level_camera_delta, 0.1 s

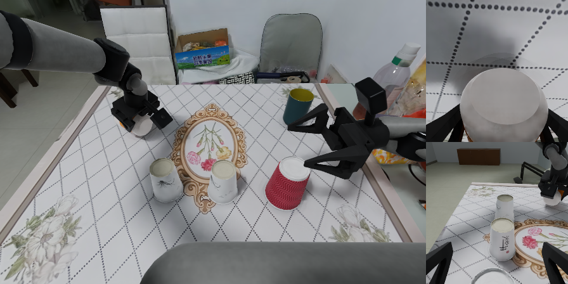R 163 281 268, -99 14 -6, -6 0 100, 89. L -225 406 477, -25 96 16, -54 0 -84, 68. Base. Camera 452, 0 72 70, 100 0 0

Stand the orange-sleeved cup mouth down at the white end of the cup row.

R500500500500500500501 L497478501501500501498 B500500500
